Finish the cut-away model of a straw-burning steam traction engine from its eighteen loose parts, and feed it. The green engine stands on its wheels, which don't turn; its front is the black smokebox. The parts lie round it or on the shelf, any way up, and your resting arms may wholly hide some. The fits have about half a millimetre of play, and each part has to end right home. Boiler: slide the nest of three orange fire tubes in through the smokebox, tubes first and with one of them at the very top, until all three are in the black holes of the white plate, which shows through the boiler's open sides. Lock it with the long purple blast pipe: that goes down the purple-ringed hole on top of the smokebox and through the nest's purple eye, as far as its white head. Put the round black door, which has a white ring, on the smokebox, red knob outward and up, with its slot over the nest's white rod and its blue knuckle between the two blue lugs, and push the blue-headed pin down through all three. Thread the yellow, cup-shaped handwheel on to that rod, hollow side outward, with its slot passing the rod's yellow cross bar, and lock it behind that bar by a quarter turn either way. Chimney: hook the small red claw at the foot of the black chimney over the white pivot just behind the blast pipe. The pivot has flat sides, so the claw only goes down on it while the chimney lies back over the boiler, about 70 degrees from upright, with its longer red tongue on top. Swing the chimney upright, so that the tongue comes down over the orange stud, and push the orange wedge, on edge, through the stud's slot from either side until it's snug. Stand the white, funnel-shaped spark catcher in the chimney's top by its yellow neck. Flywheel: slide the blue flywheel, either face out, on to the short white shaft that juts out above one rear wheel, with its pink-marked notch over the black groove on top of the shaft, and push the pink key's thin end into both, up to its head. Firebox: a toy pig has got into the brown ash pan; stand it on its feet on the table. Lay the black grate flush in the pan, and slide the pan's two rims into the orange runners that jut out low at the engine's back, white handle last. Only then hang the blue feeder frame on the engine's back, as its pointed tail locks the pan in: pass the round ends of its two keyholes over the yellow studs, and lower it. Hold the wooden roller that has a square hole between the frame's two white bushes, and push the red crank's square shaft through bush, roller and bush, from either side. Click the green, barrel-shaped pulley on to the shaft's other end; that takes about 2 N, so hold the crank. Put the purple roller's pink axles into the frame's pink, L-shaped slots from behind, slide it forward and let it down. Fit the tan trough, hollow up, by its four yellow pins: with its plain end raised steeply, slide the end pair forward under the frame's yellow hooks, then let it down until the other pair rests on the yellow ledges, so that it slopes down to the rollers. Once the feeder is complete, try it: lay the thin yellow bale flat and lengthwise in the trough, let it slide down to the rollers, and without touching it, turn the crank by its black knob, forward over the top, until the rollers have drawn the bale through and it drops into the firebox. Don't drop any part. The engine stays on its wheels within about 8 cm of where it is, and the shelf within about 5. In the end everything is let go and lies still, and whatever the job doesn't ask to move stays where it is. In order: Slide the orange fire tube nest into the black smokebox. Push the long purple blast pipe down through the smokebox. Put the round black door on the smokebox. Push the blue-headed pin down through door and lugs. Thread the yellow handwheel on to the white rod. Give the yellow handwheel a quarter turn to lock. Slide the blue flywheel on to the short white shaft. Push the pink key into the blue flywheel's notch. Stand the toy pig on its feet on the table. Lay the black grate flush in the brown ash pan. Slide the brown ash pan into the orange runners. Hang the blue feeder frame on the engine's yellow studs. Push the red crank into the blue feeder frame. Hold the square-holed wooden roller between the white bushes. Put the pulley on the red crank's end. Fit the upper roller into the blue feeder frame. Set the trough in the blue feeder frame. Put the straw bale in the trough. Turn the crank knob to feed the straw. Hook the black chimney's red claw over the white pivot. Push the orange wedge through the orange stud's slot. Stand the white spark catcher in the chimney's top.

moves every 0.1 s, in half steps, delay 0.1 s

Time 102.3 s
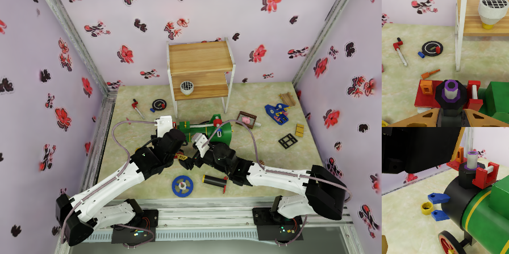C558 R491684344418521554556504583094 L474672358493545589600501507018

L513494546487536498500
L500490563488538503500
L496488572487540505500
L501492576488544507500
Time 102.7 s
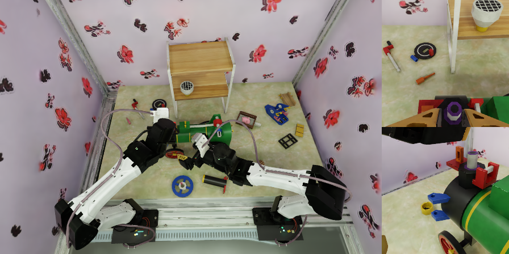C558 R491684344418521554556504583094 L470668367503549587600500497018

L502504578486546508520
L499512577486546508520
L499520577487544505511
L498528575489542504500
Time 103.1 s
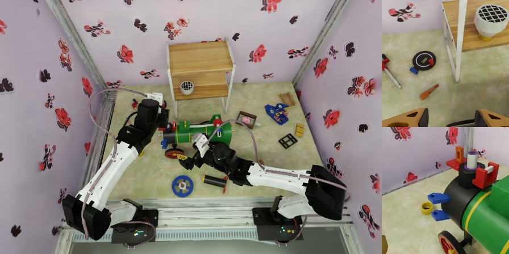C558 R491684344418521554556504583094 L465668381512555583599503483037

L499540573489540504500
L496544572490538503500
L497550569492536502500
L496554568492536502500
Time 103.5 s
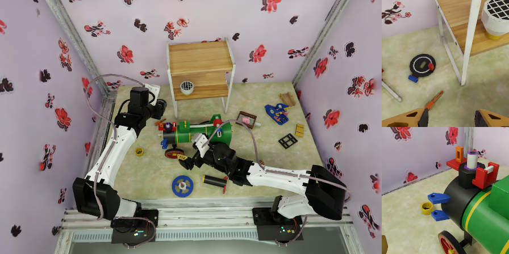C558 R491684344418521554556504583094 L460674392521560577595505471037

L495560563494534501500
L497564562494532501500
L497570558493530500500
L496572556493530500500
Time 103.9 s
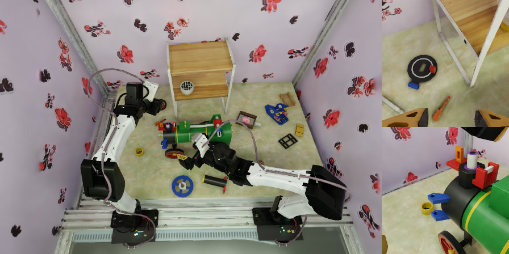C558 R491684344418521554556504583094 L457683402527565571591505460037

L494574552493528500500
L493578551493528500500
L495582547493526500500
L497584546492526498500
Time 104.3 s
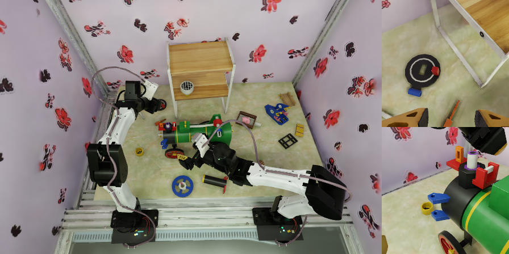C558 R491684344418521554556504583094 L454694410532568566587505451037

L495588542492526498500
L494588541491524496500
L494586536491524496500
L497580530491522496500
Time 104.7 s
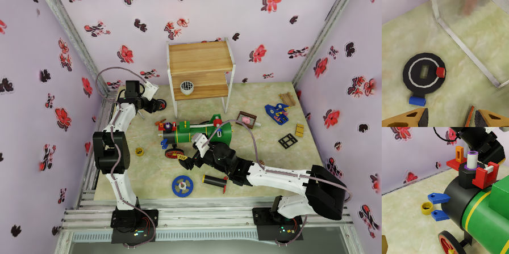C558 R491684344418521554556504583094 L451705418537571560583505444037

L501572521491520496500
L504554507490516494500
L504550502490512494500
L503548501489510493500
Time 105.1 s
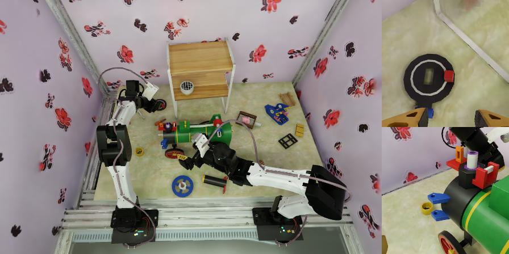C558 R491684344418521554556504583094 L450710423539571559579507439037

L502554499487508494500
L501558497484508493500
L500558496484508493500
L501556495484508493500
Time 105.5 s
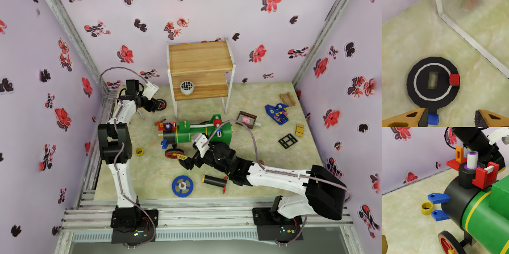C558 R491684344418521554556504583094 L449713426539571559578508438037

L501556490484508493500
L503558489484508493500
L504554486483506491500
L504548484483506491500
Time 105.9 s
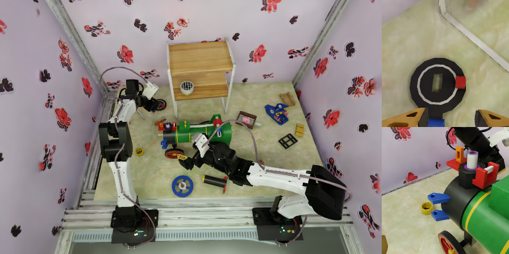C558 R491684344418521554556504583094 L448715427539571558577508437037

L506544483483506491500
L507542480484506493500
L508544479483506491500
L507548477482504492500
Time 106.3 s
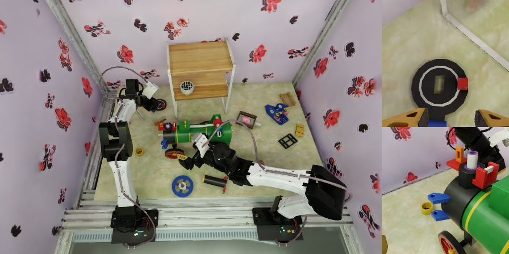C558 R491684344418521554556504583094 L448715428540571558577508437037

L506544478484504493500
L504530484488502495500
L503512489494502497500
L501504495
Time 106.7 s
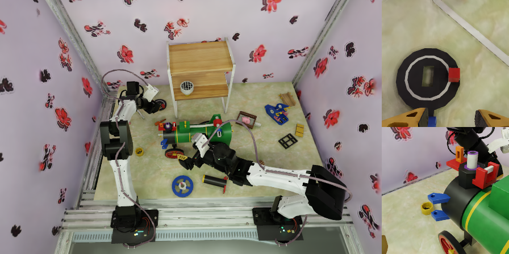C558 R491684344418521554556504583094 L449720425543573552576502435037

L501504497
hold
hold
hold
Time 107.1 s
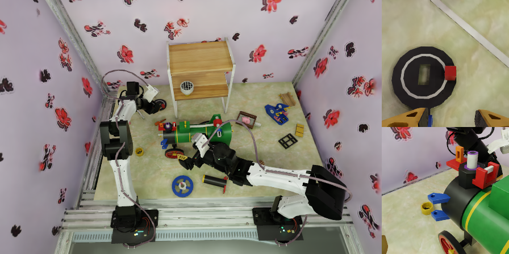C558 R491684344418521554556504583094 L449720425544574552576501435037

L510516513
L522530526503500501500
L529540534
L530534538
L532518539509498499500
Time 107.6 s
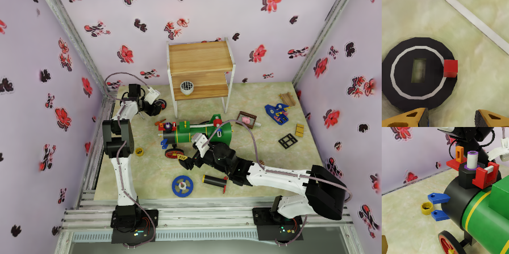C558 R491684344418521554556504583094 L451729425544576548575497434037

L529502541512498500500
L519492540512496500500
L513486534513496502500
L509484527510496501500
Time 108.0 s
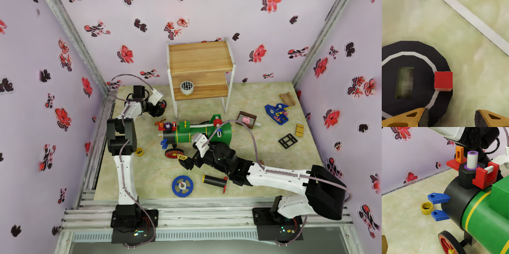C558 R491684344418521554556504583094 L453732428545575548575497434037

L510482524510496501500
L509482523510496501500
L509484523510496501500
L509484523510496501500
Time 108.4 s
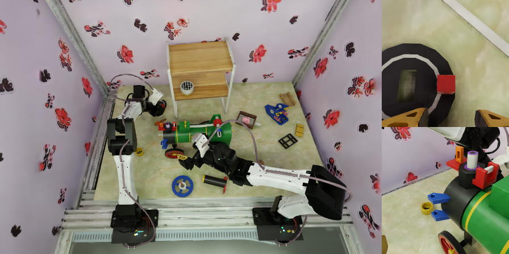C558 R491684344418521554556504583094 L453732428545575548575497434037

L511490523508498502500
L510498522506498503500
L505508516
L502514511
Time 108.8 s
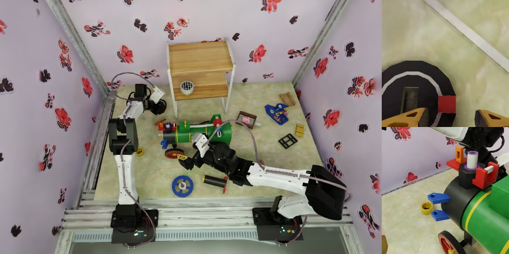C558 R491684344418521554556504583094 L456731431545573551575500434037

L502516511
L503512512
L502506511
L501502506
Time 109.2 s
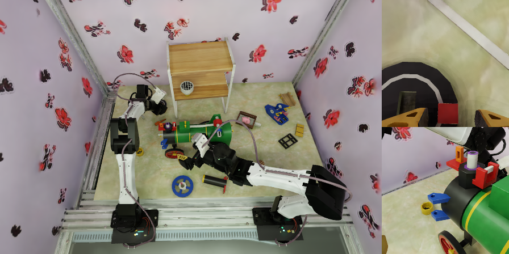C558 R491684344418521554556504583094 L456733432545574551575499434037

L499498505
L496498505
L498498504
L498498504
hold
L498500501500498500464
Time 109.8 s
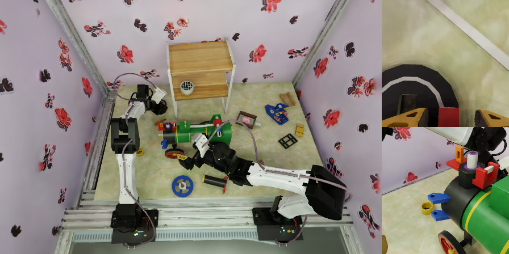C558 R491684344418521554556504583094 L456733433544574551576500435037

L498500501500500500464
L500500500500500500484
L500502500500500500489
L499502498500500500489
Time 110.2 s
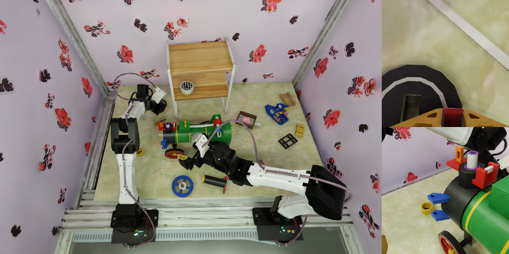C558 R491684344418521554556504583094 L456733433544573552576500435012

L499502498500500500489
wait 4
L504478495499500494490
L507454491496500486490
L503430477495494475490
L500404461495492464490
L500396442491488454490
L493388437494486450490
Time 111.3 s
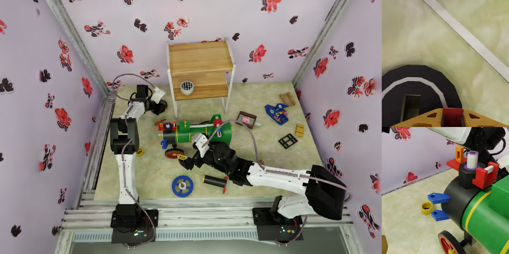C558 R491684344418521554556504583094 L457731428549572549578488439013

L492390442497486448490
L495396445499486447490
L499404443499486447490
L499406440499488447490
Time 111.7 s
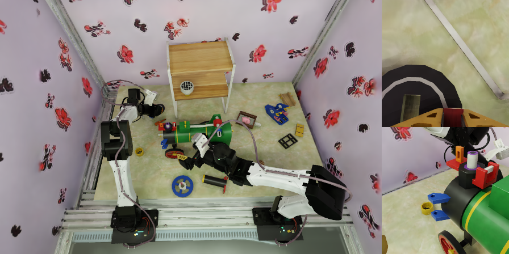C558 R491684344418521554556504583094 L455724419559564550580466450013

L499402443500488449490
L497398444502488448490
L497398444503488450490
L498402441501488451490
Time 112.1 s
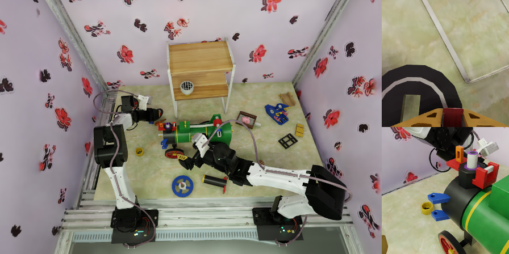C558 R491684344418521554556504583094 L453718409566553553575446461013

L497404439501488451490
L497406439501488451490
L496408438501488451490
L494408439503488450490
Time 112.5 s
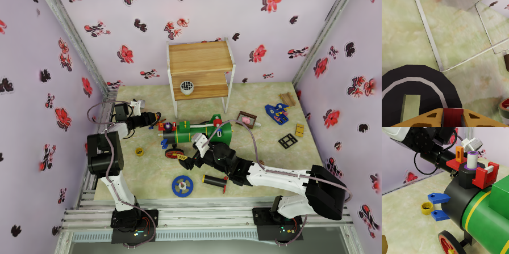C558 R491684344418521554556504583094 L452713399571542557564429472013

L494408439503490450490
L493410437502490452490
L495410436503490454490
L494412431503490454490
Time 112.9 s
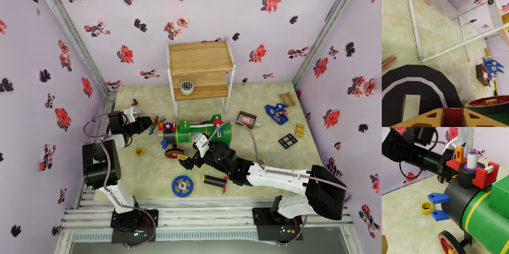C558 R491684344418521554556504583094 L450707390573529563548414483013

L494414431503490454490
L493416432501490455490
L493418432501488455490
L493422432500486456490
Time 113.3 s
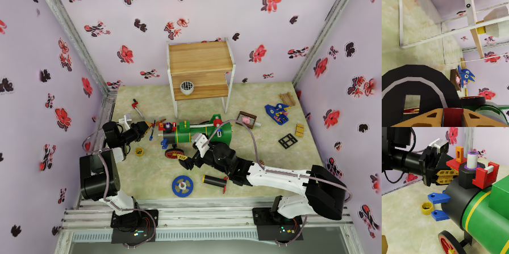C558 R491684344418521554556504583094 L449701380571516568529404492013

L495432452505492469490
L502440457503494473490
L509448460502494476490
L513458455500494477490
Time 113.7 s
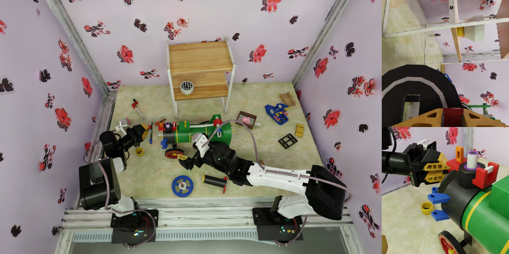C558 R491684344418521554556504583094 L449696373569507572512401498013

L509460464502494480490
L506466475504494486490
L509474481505494492490
L512478481505496497490
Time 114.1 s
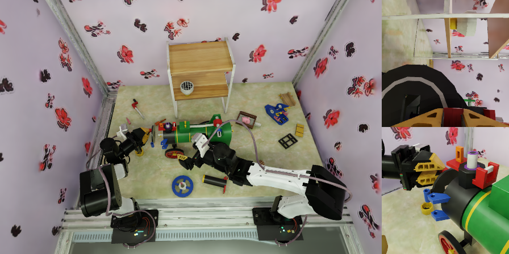C558 R491684344418521554556504583094 L450694369569503572503400502012

L513480483506496499490
L512484486506496499490
L511486487504496500490
L507484489507496500490
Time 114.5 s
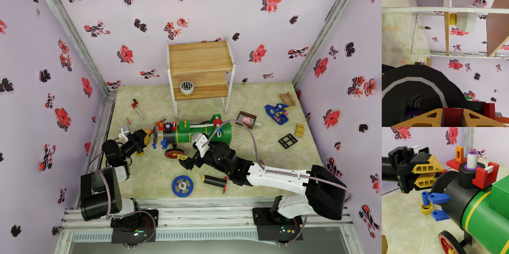C558 R491684344418521554556504583094 L453695367569503572500400504012

L502480492508496502490
L500482493508496502490
L500482493508496502490
L500482493508496502490
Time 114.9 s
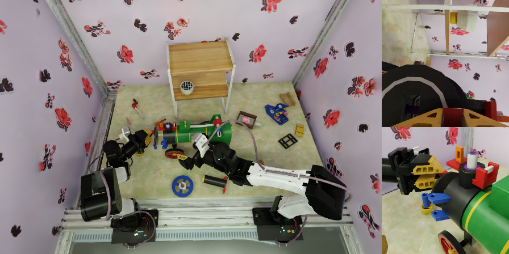C558 R491684344418521554556504583094 L453694367569503572500400504012

L500482493508496502490
L499484494508498502490
L498490497
hold
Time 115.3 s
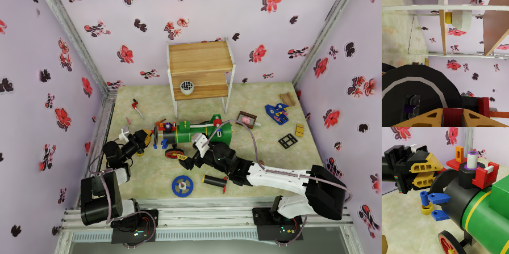C558 R491684344418521554556504583094 L453692366568501573501400501012

hold
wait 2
L501500502
L505500501497500499490
L506498503
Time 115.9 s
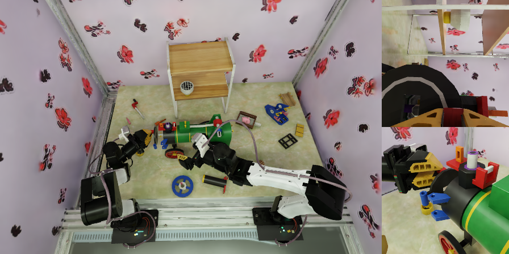C558 R491684344418522554556504583094 L453692366568501573501400500013

L509498504
L509502504
L506506506493500500490
L503506505493500500490
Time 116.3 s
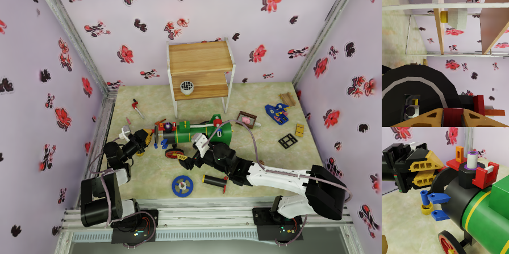C558 R491684344418522554556504583094 L454691366568500573501400499013

L502508503493500500490
L503508505493500500490
L503508505493500500490
L502506503
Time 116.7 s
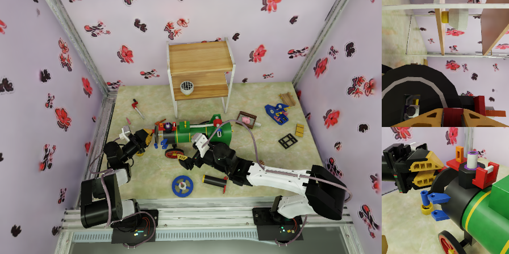C558 R491684344418522554556504583094 L454692366568501574501400501013

L500500504
L498496504
L499494505
L499492503
